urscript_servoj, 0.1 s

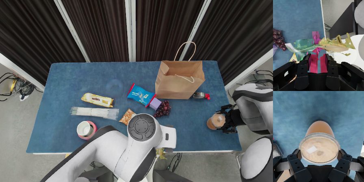R joints 10 12 -45 -143 39 135 -14, 370 -449 86, 5 35 -93, -99 12 -1, 71. L joints -18 -18 -38 -155 -32 146 20, 243 -101 184, -1 -19 -98, -100 7 -1, 32. Camera 179 -33 869, 41 3 -91, 4 -100 -1
servoj([0.1828, 0.2030, -0.7783, -2.4971, 0.6824, 2.3511, -0.2489]) # right
rq_move(41) # right
servoj([-0.3135, -0.3098, -0.6625, -2.7025, -0.5603, 2.5403, 0.3481]) # left
rq_move(159) # left

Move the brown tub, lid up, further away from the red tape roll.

servoj([0.1784, 0.2396, -0.7683, -2.4846, 0.7015, 2.3550, -0.2606]) # right
rq_move(0) # right
servoj([-0.3152, -0.2031, -0.6736, -2.7340, -0.5868, 2.6708, 0.3744]) # left
rq_move(160) # left
